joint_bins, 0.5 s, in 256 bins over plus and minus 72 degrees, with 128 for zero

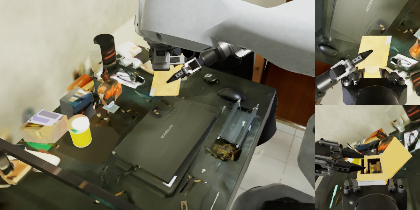R joints -32 39 -30 110 102 -10 15, 495 -14 131, 60 65 -47, 24 -71 -66, 64. L joints 130 59 -78 -96 80 -23 -14, 511 -23 183, 17 -53 -83, 90 43 -8, 41. Camera 159 675 771, 35 -63 -70, -87 -49 0

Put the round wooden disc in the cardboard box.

128 128 128 128 128 128 128 67 128 128 128 128 128 128 128 153
